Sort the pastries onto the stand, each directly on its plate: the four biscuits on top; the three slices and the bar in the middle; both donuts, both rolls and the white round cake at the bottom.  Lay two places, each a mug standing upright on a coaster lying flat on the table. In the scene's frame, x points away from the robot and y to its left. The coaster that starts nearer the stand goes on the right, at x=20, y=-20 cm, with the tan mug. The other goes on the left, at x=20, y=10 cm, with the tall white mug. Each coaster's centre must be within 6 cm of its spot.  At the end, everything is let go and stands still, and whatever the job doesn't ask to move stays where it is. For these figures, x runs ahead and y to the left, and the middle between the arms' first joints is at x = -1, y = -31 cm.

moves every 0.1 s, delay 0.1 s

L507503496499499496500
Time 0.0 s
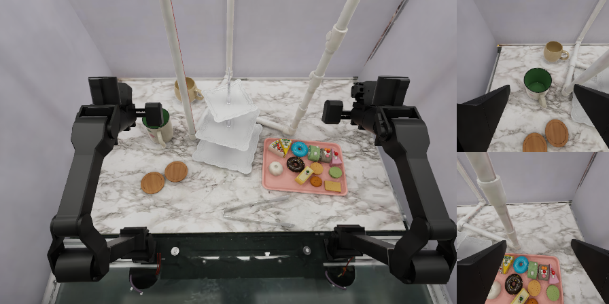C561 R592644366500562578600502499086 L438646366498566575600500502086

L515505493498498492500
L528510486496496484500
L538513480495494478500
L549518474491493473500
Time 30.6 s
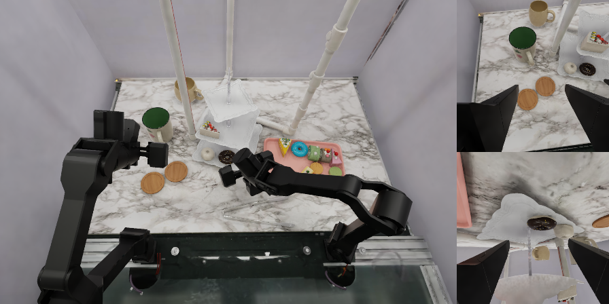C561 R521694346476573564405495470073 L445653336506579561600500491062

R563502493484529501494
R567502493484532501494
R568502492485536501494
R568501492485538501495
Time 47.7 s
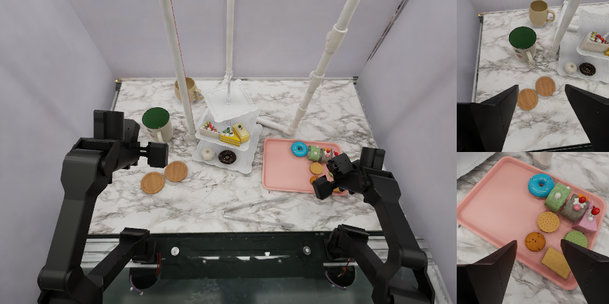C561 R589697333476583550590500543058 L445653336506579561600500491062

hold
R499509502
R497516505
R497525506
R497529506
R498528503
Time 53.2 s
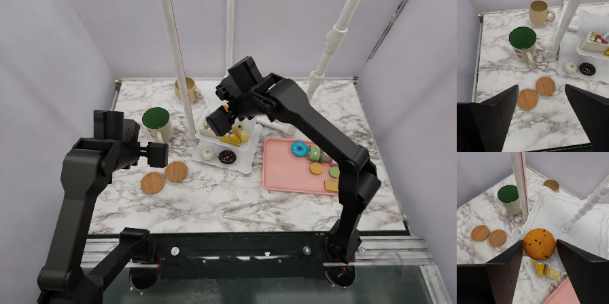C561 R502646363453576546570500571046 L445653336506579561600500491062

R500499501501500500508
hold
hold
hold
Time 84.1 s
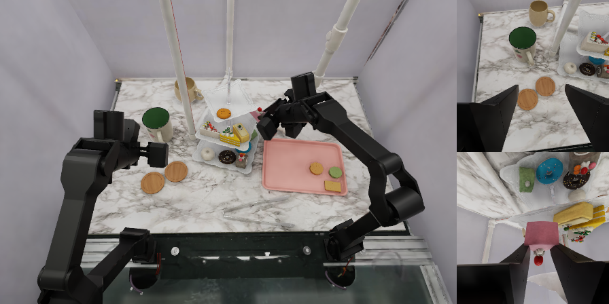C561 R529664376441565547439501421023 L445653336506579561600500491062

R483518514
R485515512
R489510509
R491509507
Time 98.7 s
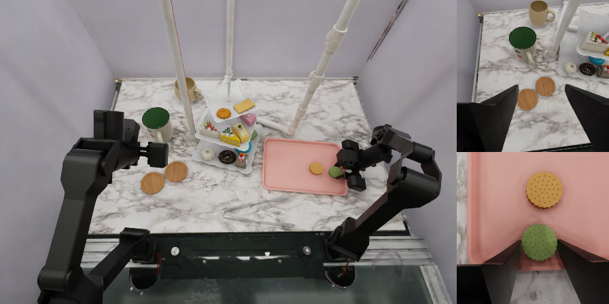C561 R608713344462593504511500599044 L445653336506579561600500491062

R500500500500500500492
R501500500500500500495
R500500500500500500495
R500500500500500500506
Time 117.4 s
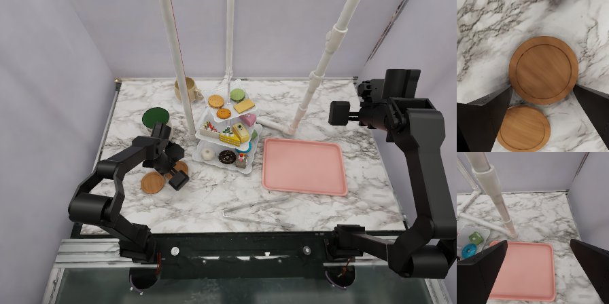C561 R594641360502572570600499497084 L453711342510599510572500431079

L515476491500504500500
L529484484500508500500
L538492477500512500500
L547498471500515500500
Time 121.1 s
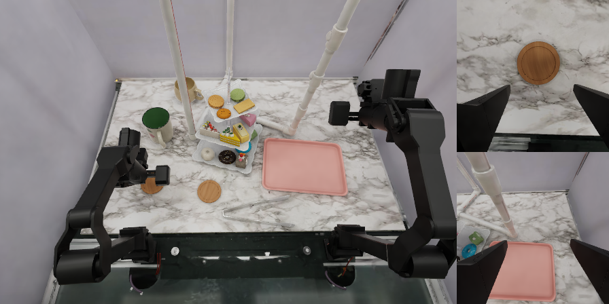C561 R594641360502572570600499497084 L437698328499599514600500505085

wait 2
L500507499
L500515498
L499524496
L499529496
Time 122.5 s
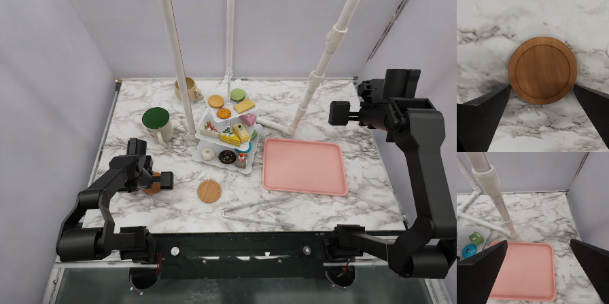C561 R594641360502572570600499497084 L436714330499599514600500506084

L500500500500500500490
L500500500500500500490
L500501499500500500490
L500500500500500500490
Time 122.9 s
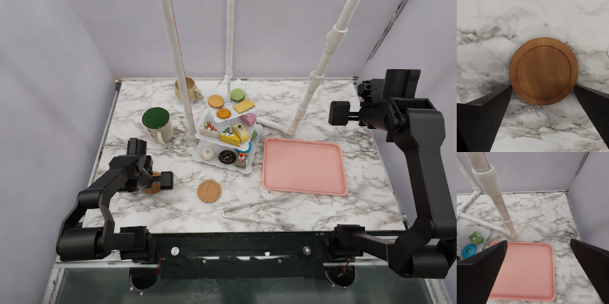C561 R594641360502572570600499497084 L436714330499599514600500506080

L500501499499500500495
L500500500500500500495
L500500500500500500495
L500501499500500500505
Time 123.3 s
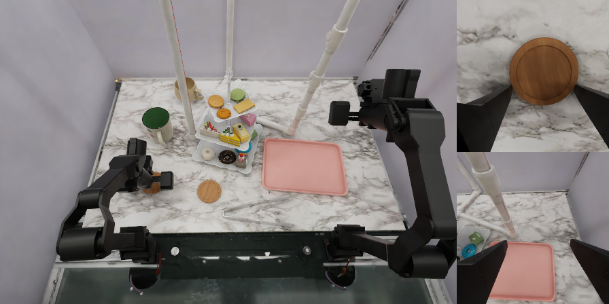C561 R594641360502572570600499497084 L436714330499599514600500506080

hold
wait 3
L500491499
L499482499
L491475497500495500500
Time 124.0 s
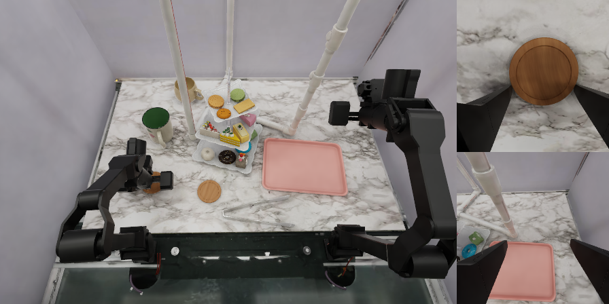C561 R594641360502572570600499497084 L436711329499599513600500506080

L484475492500491500500
L471482487501484500500
L462491482500478500500
L462501482500477500500
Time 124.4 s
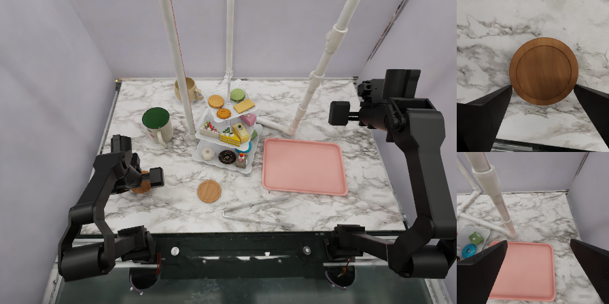C561 R594641360502572570600499497084 L425704325497599513596500527080

L466505485500480500500
L477515490500486500500
L485522494501491500500
L494521498501496500500
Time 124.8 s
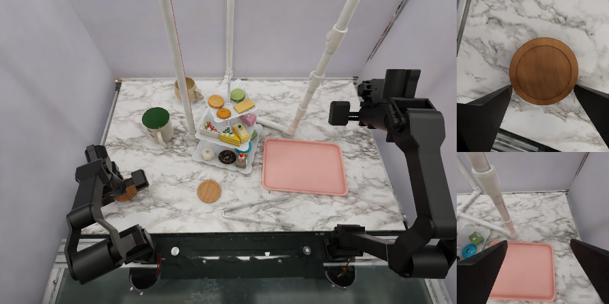C561 R594641360502572570600499497084 L416710320494599512589500546080

L498515500
L500507501500500500514
L500503500500500500506
hold
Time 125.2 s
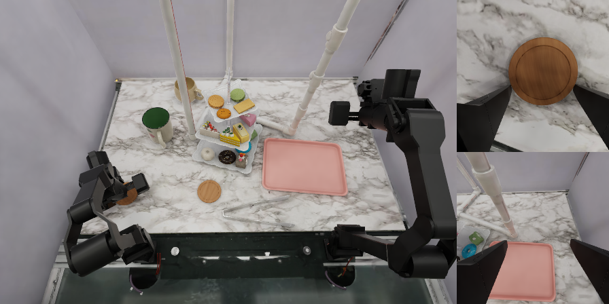C561 R594641360502572570600499497084 L415714320494599512588500548085

hold
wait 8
L502491495
L504482491
L504470492
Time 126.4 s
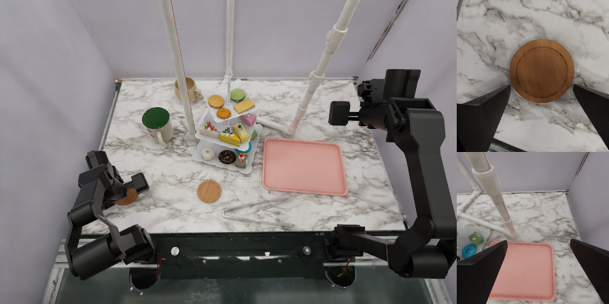C561 R594641360502572570600499497084 L416710318494599512588500548085

L505463493
L504468508501504501500
L504476519501507501500
L505482539503510501495
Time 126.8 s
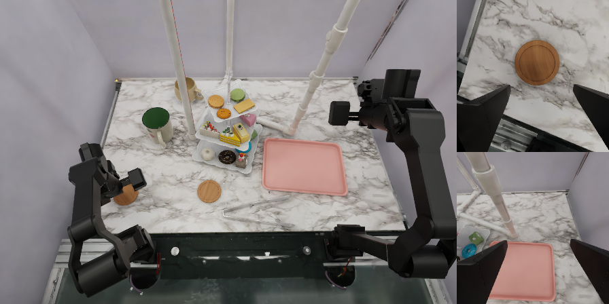C561 R594641360502572570600499497084 L417698321494599514590500543085

L507483553505511501495
L509482562506511501490
L509481565506509501490
L509480566506507501490
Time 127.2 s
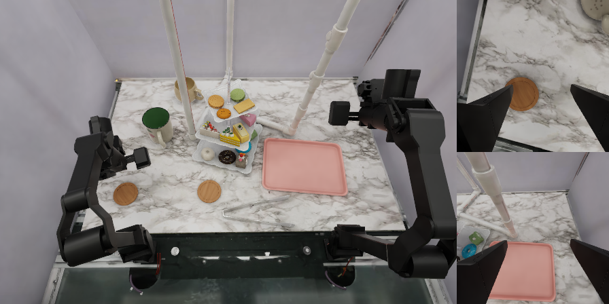C561 R594641360502572570600499497084 L420691344495598521595499530063

L509480566506506501490
L509481564506505501490
L509482563506504500490
L507484554505503500490
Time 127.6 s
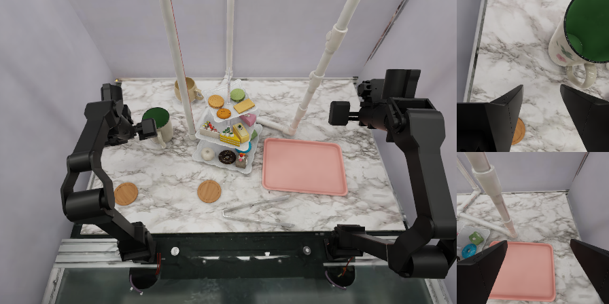C561 R594641360502572570600499497084 L424684370496595530597497523054

L506487544504502500490
L504491529503502500496
L503494520502501500492
L502498509500500500495
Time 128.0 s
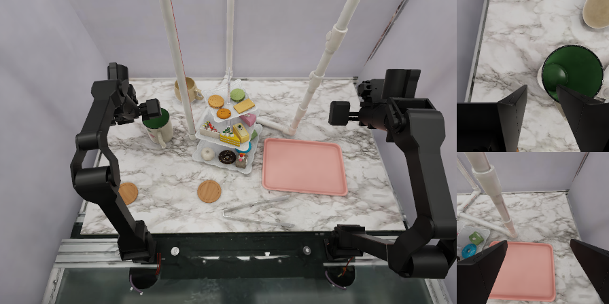C561 R594641360502572570600499497084 L425680384496594534598496520028

L501500503500500500505
hold
hold
hold
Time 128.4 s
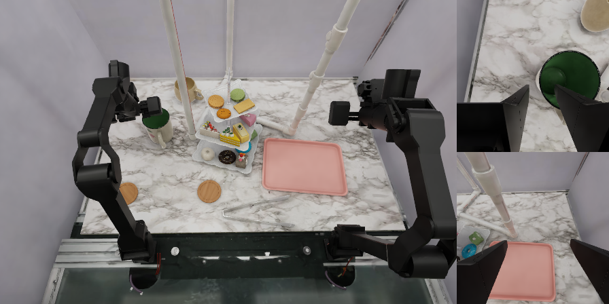C561 R594641360502572570600499497084 L426681385496594534598496520034

hold
L500503501
L500507502
L500509503
L500510503
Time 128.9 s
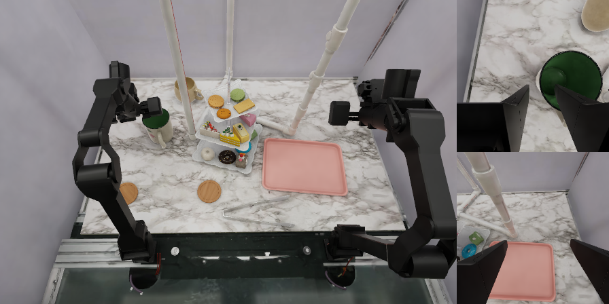C561 R594641360502572570600499497084 L426682385496594534598496520034

L499510504
L499510504
L499509504
L499509504
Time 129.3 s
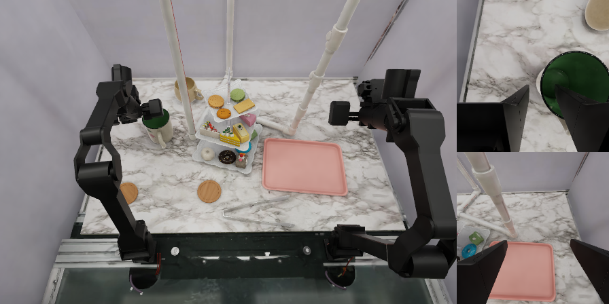C561 R594641360502572570600499497084 L426686387496594534598496520034

L499510504
L500511503
L500510503500500500492
L500510504500500500492
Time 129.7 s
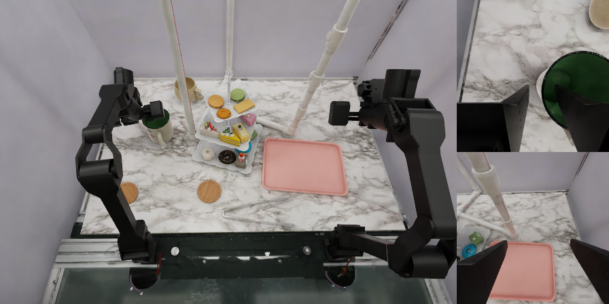C561 R594641360502572570600499497084 L425690388496594534598496520027

L499509504500500500493
L499509503
L499505502500500500485
L500501501500500500492
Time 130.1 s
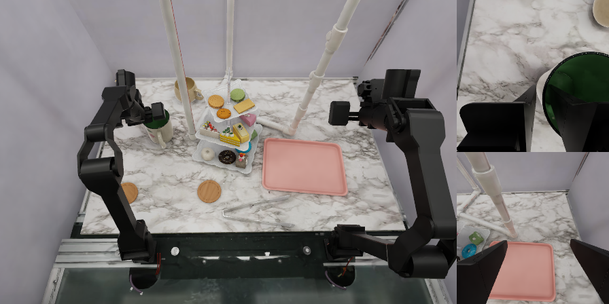C561 R594641360502572570600499497084 L425693389496594534598496520015

L501501500500500500485
L499500500500500500494
L500501500500500500495
hold
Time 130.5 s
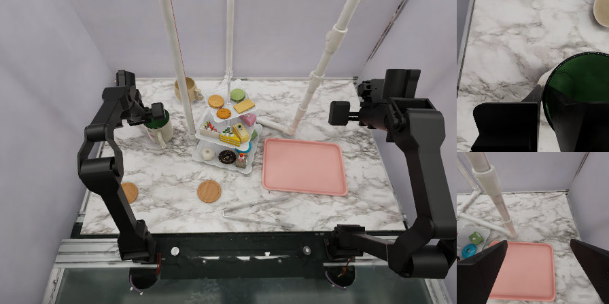C561 R594641360502572570600499497084 L425693389496594534598496520005

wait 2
L499491499
L499481497
L497475490500498500496
L495474483
L490484468501496500496
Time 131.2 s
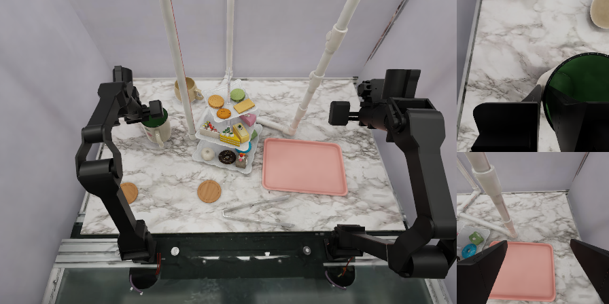C561 R594641360502572570600499497084 L424686385496594533598497522004

L486493456500493500496
L484498447500491499496
L483498444501491500496
L482499442501490500496
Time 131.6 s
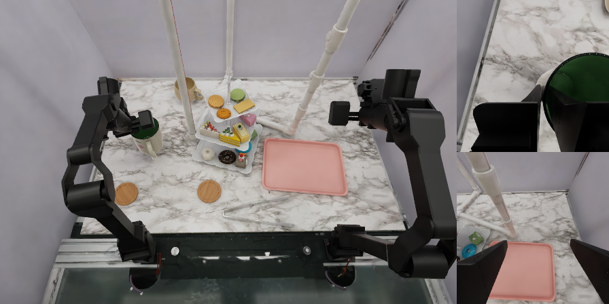C561 R594641360502572570600499497084 L417684362492594532594497534004

L482501442500489500496
L481500442500487500496
L481499442501485500496
L482499443501483500496
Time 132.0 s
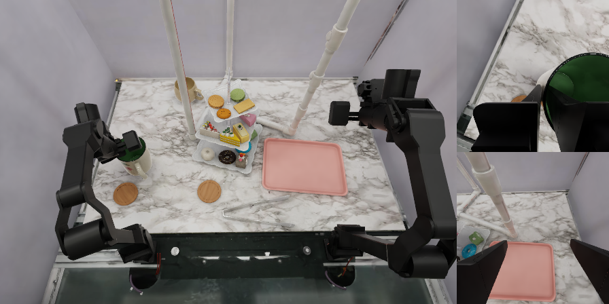C561 R594641360502572570600499497084 L410683342487594530587497548004

L483499444500482500496
L484499451500482500496
L487499458500484500496
L491499472501488500496
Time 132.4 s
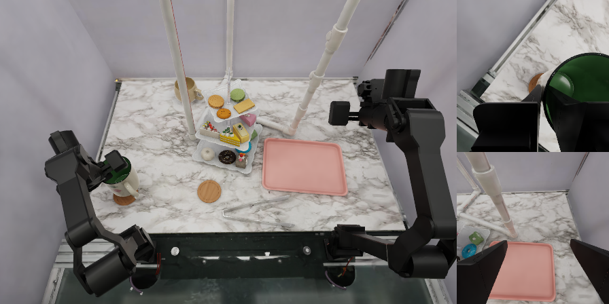C561 R594641360502572570600499497084 L404683322480594526573497568004

L494499482501492501496
L497498493501496501496
L499499498
hold
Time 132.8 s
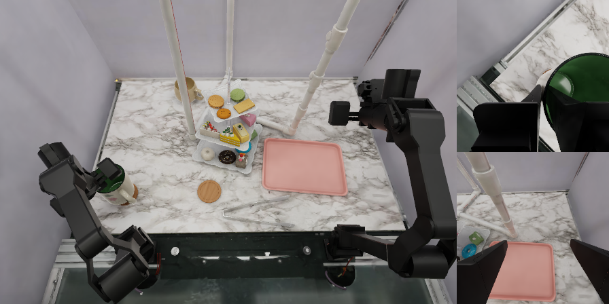C561 R594641360502572570600499497084 L402683317478594525568497574004

hold
L500498501
L500498501
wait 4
L500506501
L501513502
L501518502500500499496
